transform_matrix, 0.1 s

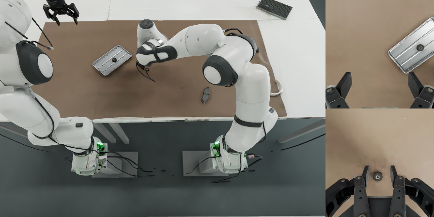R 495 83 29, 8 11 -99, 81 -58 0, 43. L 563 463 292, -1 3 -100, 9 -100 -3, 87. Camera -238 -21 957, 42 -1 -91, -2 -100 0
right matrix: 0.577 0.813 0.077 0.495 0.806 -0.582 0.112 0.083 0.137 -0.002 -0.991 0.029; gripper: 0.043
left matrix: 0.996 0.093 -0.010 0.563 0.093 -0.995 0.025 0.463 -0.008 -0.026 -1.000 0.292; gripper: 0.087

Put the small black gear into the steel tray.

right matrix: 0.574 0.815 0.078 0.483 0.807 -0.579 0.112 0.068 0.137 -0.001 -0.991 0.024; gripper: 0.042
